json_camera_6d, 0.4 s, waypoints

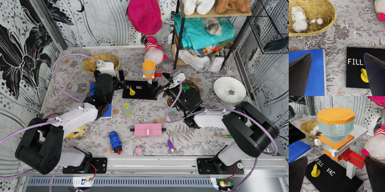R 59 -78 796, -63 -74 24, 77 -55 31, 90. L -153 -96 864, 4 -71 70, 100 0 -5, 81. Camera 852, -3 -50 -86
{"right": {"position": [0.059, -0.078, 0.796], "rotation": [0.098, -0.381, -0.919, 0.774, -0.551, 0.311], "gripper": 0.090}, "left": {"position": [-0.153, -0.096, 0.864], "rotation": [-0.035, -0.703, -0.710, 0.999, 0.002, -0.051], "gripper": 0.081}}

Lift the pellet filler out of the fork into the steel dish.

{"right": {"position": [0.057, -0.090, 0.774], "rotation": [0.148, -0.319, -0.936, 0.767, -0.561, 0.312], "gripper": 0.090}, "left": {"position": [-0.153, -0.095, 0.864], "rotation": [-0.034, -0.704, -0.709, 0.999, 0.002, -0.050], "gripper": 0.081}}
